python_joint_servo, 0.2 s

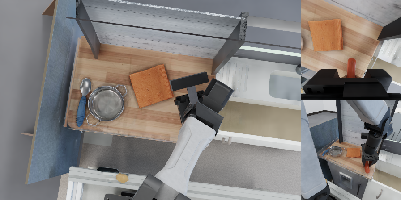R joints -23 94 56 -44 -11 -45, 251 -107 30, 19 12 -97, 40 -92 -3, 23. Camera 172 -1 1230, 11 2 -99, 15 -99 0
arm.servo_j([-0.403, 1.649, 0.978, -0.763, -0.185, -0.793])
arm.gripper.move(0.023)

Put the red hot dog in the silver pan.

arm.servo_j([-0.277, 1.461, 1.010, -0.864, -0.202, -0.624])
arm.gripper.move(0.000)
